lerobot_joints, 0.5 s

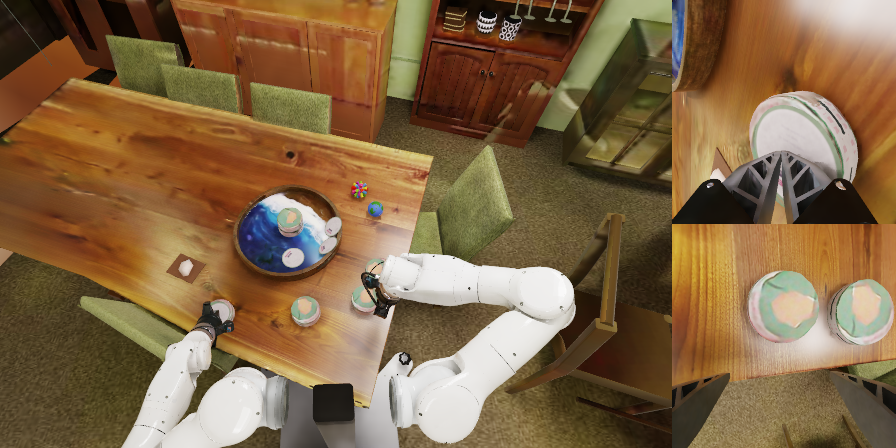R joints 38 -40 -48 -129 95 56 -5, 344 -145 129, 19 5 -98, 91 -39 15, 81. L joints -25 41 55 -126 32 14 -29, 334 419 46, 68 6 -73, -73 -7 -68, 0. Camera -117 -8 1259, 56 1 -83, -1 -100 -2
{"right_j1.pos": 38.5, "right_j2.pos": -39.6, "right_j3.pos": -48.3, "right_j4.pos": -128.9, "right_j5.pos": 94.8, "right_j6.pos": 56.0, "right_j7.pos": -5.2, "right_grip.pos": 100, "left_j1.pos": -25.2, "left_j2.pos": 40.6, "left_j3.pos": 55.3, "left_j4.pos": -125.9, "left_j5.pos": 31.9, "left_j6.pos": 13.6, "left_j7.pos": -29.5, "left_grip.pos": 0}

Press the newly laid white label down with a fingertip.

{"right_j1.pos": 38.5, "right_j2.pos": -39.6, "right_j3.pos": -48.3, "right_j4.pos": -128.9, "right_j5.pos": 94.8, "right_j6.pos": 56.0, "right_j7.pos": -5.2, "right_grip.pos": 100, "left_j1.pos": -24.6, "left_j2.pos": 39.4, "left_j3.pos": 56.4, "left_j4.pos": -125.2, "left_j5.pos": 31.5, "left_j6.pos": 14.3, "left_j7.pos": -27.5, "left_grip.pos": 0}
